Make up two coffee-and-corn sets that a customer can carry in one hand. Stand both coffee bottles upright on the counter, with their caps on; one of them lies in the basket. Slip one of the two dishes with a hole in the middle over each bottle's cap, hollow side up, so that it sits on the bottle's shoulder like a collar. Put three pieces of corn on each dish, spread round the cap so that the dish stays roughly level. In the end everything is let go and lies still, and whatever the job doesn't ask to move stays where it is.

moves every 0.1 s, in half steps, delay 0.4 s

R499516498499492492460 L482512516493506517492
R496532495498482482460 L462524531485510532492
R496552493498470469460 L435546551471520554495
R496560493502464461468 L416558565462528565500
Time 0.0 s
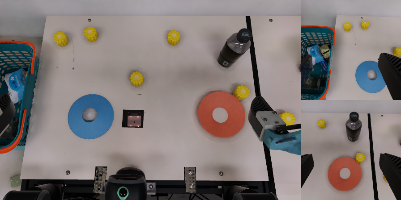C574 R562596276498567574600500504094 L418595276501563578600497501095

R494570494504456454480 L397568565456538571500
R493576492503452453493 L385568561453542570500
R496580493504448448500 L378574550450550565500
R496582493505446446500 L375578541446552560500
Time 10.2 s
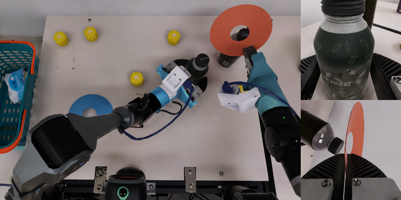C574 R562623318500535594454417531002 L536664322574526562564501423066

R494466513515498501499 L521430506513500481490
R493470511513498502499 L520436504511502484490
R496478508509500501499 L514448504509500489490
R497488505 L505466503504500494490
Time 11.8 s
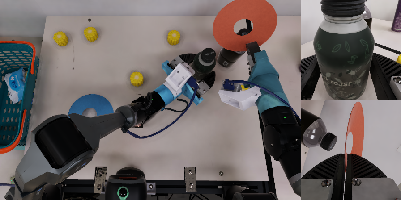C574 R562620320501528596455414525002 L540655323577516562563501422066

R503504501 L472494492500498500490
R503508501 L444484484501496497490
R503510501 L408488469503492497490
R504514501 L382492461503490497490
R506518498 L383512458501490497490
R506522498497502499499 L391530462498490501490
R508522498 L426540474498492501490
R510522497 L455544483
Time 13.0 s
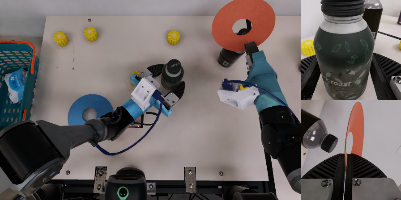C574 R561621320500527596454415524002 L514656314572516568569500427066

R510524497 L494532494
R510524497 L494522494
R510524497496504501499 L494518496499500503530
R512522498 L494516496499500503530
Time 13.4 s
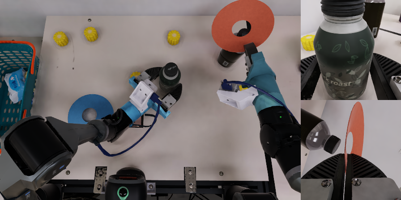C574 R562623321501528596455415525002 L514661314572516568569500427066

R510518497 L494518494499500503525
R507514496 L493530492496500506506
R507512496 L493536492494500506500
R507512496 L493536492492500507500
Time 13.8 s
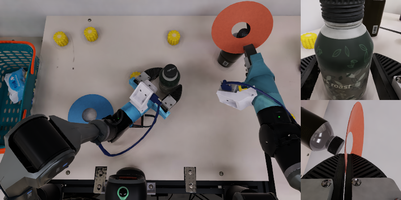C574 R562625321501529596454415526002 L514659314572513568569500427090

R507512496 L493532492494500506500
R507510496 L496522495496500506500
R503506497 L497514497
L497508499
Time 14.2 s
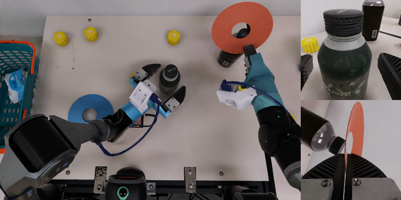C574 R563626321501529596455415526002 L514660314572513568569500427093

L498506501
hold
hold
hold
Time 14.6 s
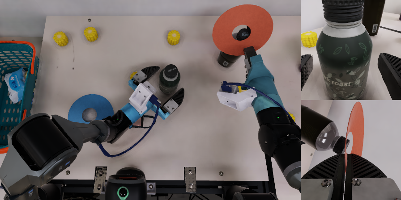C574 R563627320502530595455415527002 L513663313572515568569500427093

hold
hold
R504500499 L483486480494500506500
R508502499500502500499 L466476461486500515500
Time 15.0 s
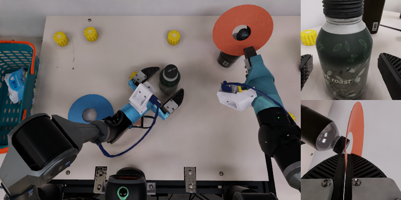C574 R563627320502530595455415528002 L513663313572516568569500427093

R513502500 L439464448476498525500
R513502500500504500499 L422458448472494530500
R515502499 L404472456465486535460
R513504500499504498499 L390492466461480536460
R513504500501504502499 L393508461452480534464
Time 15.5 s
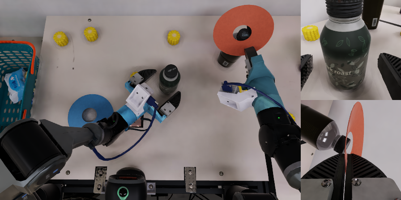C574 R564627320503530595455415528002 L508661309570526566569500427093

R511506501500506506499 L400516451447484530483
R511506501501508515499 L392514453447480532494
R506508500500508521499 L384506466452474534500
R504508501500508527499 L369500480456468540500
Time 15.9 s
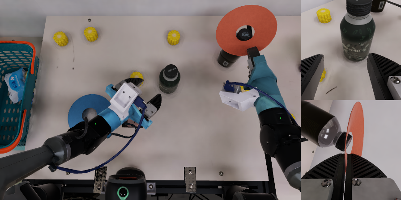C574 R566627320505529595455415528002 L492657302557552564574500433051

R500508500500508527499 L358500485459464543500
R500508500500508525499 L360500478455466542500
R500508500501506523499 L365500466450470541500
R500510500501506523499 L375498465452472539500
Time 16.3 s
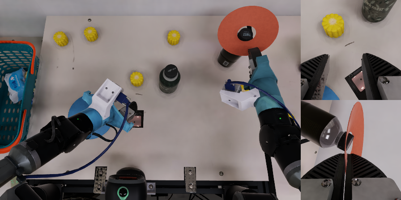C574 R567628320506530595465411530002 L473660295536579550582498443045

R498510501501504523499 L383500464453476536500
R498508501500504519499 L417518472466482526500
R498508501500504519499 L448534481478490516500
R500506500500504513499 L477526493490496508500
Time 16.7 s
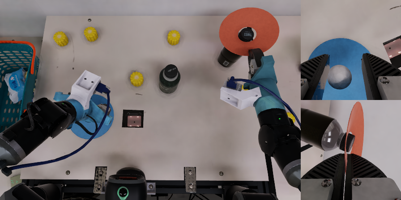C574 R567629320506530595478407530002 L450660290507595531591507459045

R498506501500502506499 L488516495495498504500
L496506499
L496502501
hold
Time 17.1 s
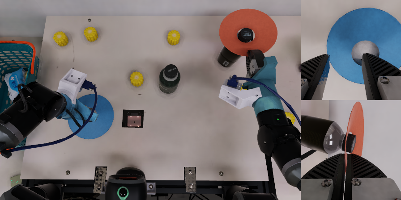C574 R567630320506530595487406531002 L439663287494599516593511466045

hold
hold
hold
hold
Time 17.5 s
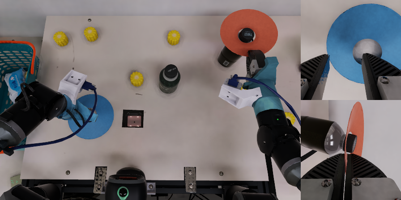C574 R567631320506530595489406531002 L439664287493599515593512466045

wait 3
R496506501501500502499 L501518504
R494514500 L498536507
R490518501499498504499 L500542506
R489518499 L500540506
R490514501502498506499 L502534506
R490512501 L502532506
R494506500 L504520505
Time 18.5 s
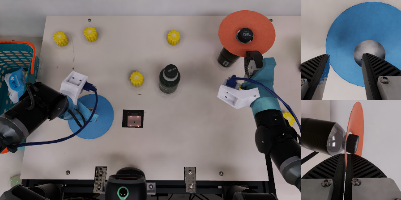C574 R566633320506530595489405531002 L438668287493599514593512466045

R496502499 L503510503
R498500501501498502527 L503508501500496500460
R498500501499498503527 L503508501500496500460
R498500501499498503519 L504508501499498498467
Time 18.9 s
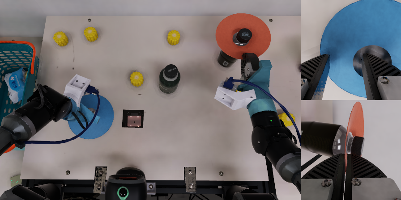C574 R565635320505530595491405530002 L438673287493599515593512465045

L504510499499500498468
L504510499499500498468
L506510498
L506510498
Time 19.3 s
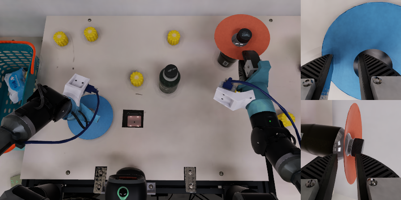C574 R564635320503530595492405530027 L438673288492599515593512466034

R503498497 L506510498
R502496493 L506510498
R501488472 L506510498
R503478451 L504510499
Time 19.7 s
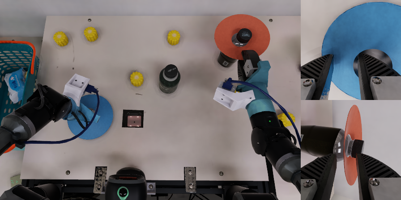C574 R564635320503530595492405530027 L438673288492599515593512466033

R500466437 L504508499
R499460431 L506504498
R470460434502498520509 L506496498
R442464439507494542509 L508486498
